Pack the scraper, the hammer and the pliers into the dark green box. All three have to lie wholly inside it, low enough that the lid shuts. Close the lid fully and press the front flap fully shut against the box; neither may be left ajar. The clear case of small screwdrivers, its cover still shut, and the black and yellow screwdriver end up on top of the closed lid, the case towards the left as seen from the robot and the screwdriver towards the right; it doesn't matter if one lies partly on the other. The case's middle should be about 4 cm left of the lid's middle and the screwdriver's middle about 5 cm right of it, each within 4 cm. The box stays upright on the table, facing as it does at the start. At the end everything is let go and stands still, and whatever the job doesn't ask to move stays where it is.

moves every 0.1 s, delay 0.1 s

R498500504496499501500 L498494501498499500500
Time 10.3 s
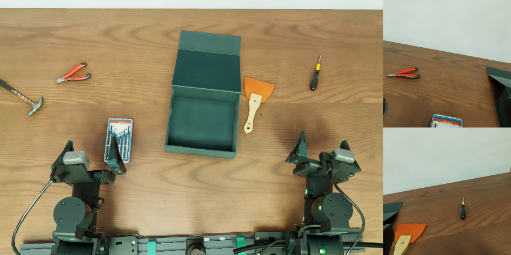C572 R580678306519508598597512480099 L446679301496510599599484505099

R495501508493498502500 L496488501496498499500
R486508520480495505500 L490475506488495498500
R477507531473492508500 L482457511485491496500
R472510540465491512460 L476449523481488493460
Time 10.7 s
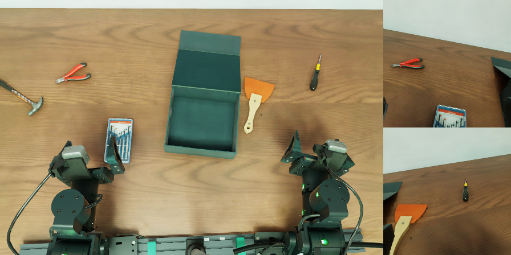C572 R577685310515529594598509481099 L444679302493524597598485511099

R470515544462492514460 L473451531480487492460
R467514546461494515474 L469460541480486490464
R464512549462495515492 L466466548481486489482
R463511550462498515500 L461478554481486488491
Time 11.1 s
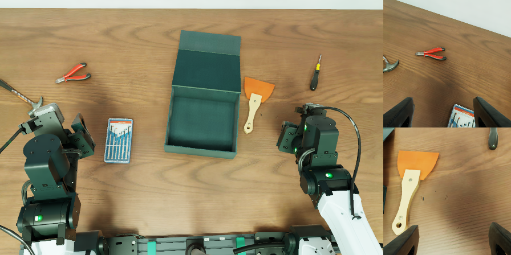C572 R569698321504577563598509483055 L433668312480553583594485532047

R463511553462500514500 L457486557482485487500
R462513553462502513500 L450500558482485487500
R462516554463503511500 L446509558483484486500
R468512547472504509500 L440524554483483486500
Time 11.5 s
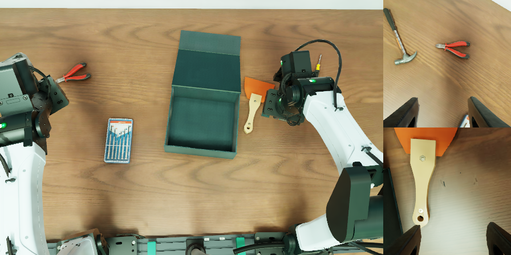C572 R559707334495599511597507478053 L417669330476578558584487553042

R474509539481504507500 L437537550483482485500
R483501524492503505500 L434553540483481485500
R488497518500502504500 L433564534483481485500
R492495510502501502500 L439569520485482485500
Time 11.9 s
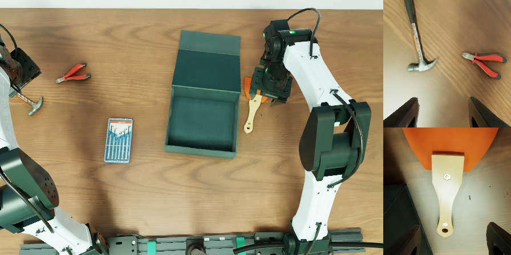C572 R553712344490599487596506473053 L395686344481594530569492572042

R494495507 L445570513487482486500
R495497506 L464547507493487491500
R495498506 L479525507498492495500
R496499505 L492504507502496498500
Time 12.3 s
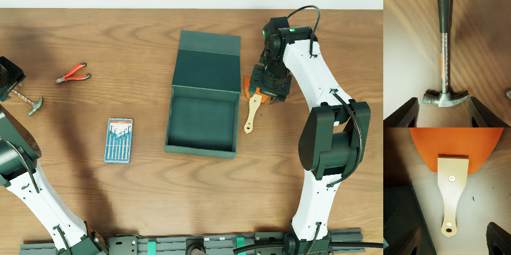C572 R552710346489599488596507473053 L379711346491599507555498584042

R497501502 L495495509504498499500
L497497507503498499500
L497499505503498499500
L497500504
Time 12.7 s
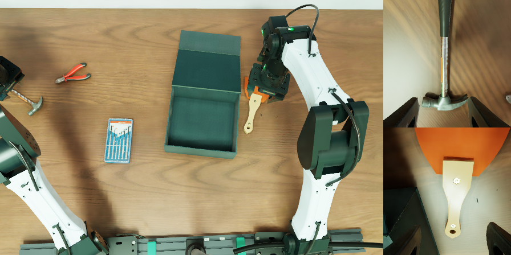C572 R552711346489599488596508472053 L378709347491599509554497584042

L497501504
L497500504
L497501503
L498502502
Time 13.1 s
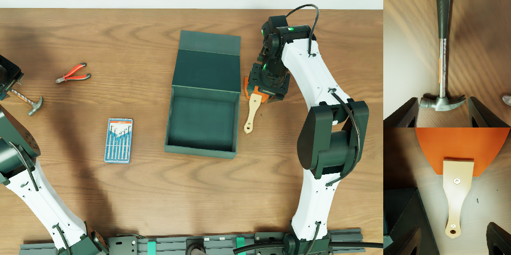C572 R552711346488599488596508472053 L378709348492599511553495585042

L499501501
hold
hold
hold
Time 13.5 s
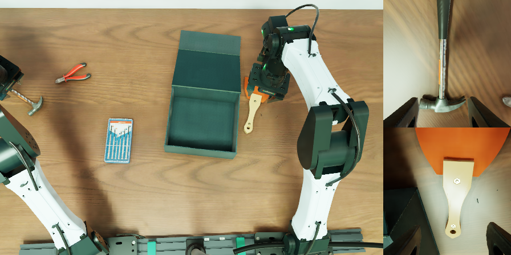C572 R552711346488599488596508472053 L378710348492599511553495585042

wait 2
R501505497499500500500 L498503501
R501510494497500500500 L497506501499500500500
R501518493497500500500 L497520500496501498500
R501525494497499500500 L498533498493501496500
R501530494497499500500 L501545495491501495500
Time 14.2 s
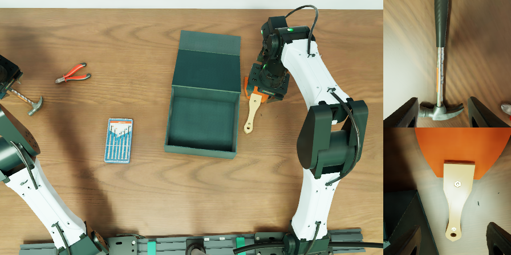C572 R551712347488599489596508472053 L376712349492599511552495585042

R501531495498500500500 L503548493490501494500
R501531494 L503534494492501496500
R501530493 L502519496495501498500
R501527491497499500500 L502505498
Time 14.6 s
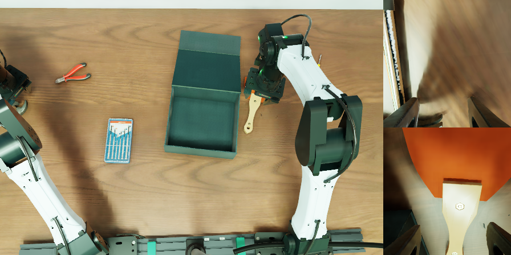C572 R551721348488599491596509473053 L376727348497600503552499585042

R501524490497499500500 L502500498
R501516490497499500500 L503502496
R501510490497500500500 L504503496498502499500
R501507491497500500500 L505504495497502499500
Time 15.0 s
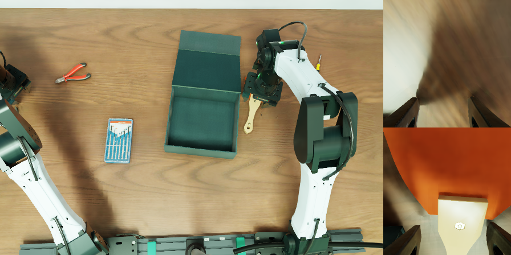C572 R551726348488599490596509473053 L375727349497600503552499586042

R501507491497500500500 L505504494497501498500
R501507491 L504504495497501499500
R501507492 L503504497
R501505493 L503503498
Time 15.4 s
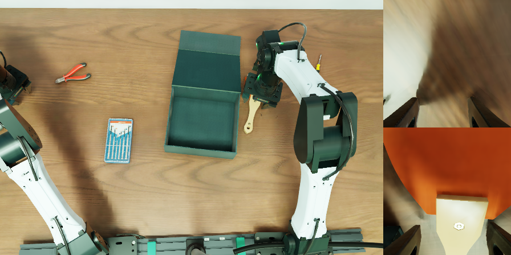C572 R551727347488599489596508472053 L376727348497600502552499586042

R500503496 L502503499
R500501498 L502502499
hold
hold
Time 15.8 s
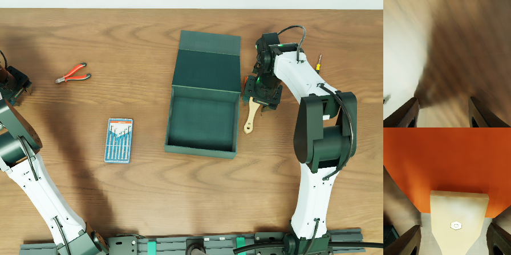C572 R552728346488599488596508472053 L376727348498600501552500585042

hold
R500500500500500500460
R500500500500500500460
R500500500500500500469
R500500500500500500470
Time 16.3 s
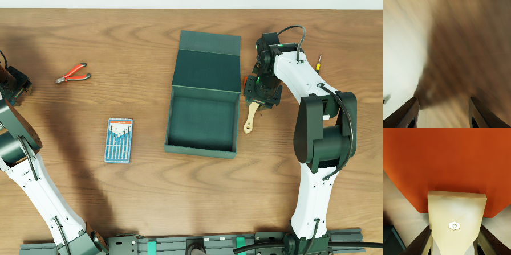C572 R551728346488599488596508472032 L376728348498600501552500585042

R500500500500500500470
hold
R500486506503500500490 L501491498501500500500
R499473511506500500490 L502482497502500501500
R499452510505500500490 L501468498505500503500
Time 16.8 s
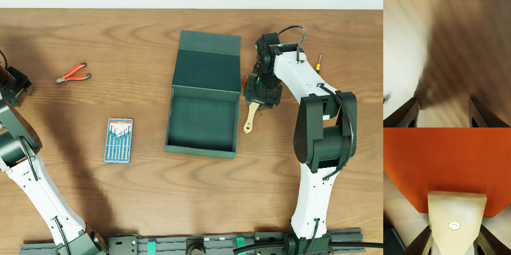C572 R552728346488598487596508472032 L377728347498600500552501585042

R499432509505500500490 L498455502508500505500
R496418511508498501490 L478451503512498509500
R494411510510496501490 L460451502514496512500
R478430498512482502490 L440454491513493514500
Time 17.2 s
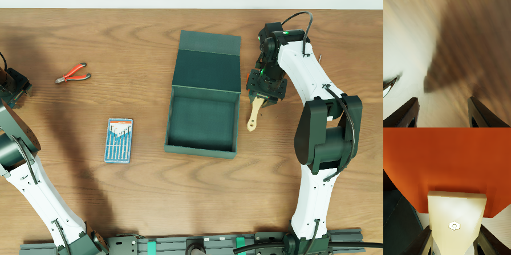C572 R551711344489598481596506472032 L376722345496600504552498585042

R462453485513469503490 L426458479512490515500
R446471474514455504490 L436462481510491514500
R439481469515447504490 L452463486508494512500
R438483470517443505490 L474466497507498510500
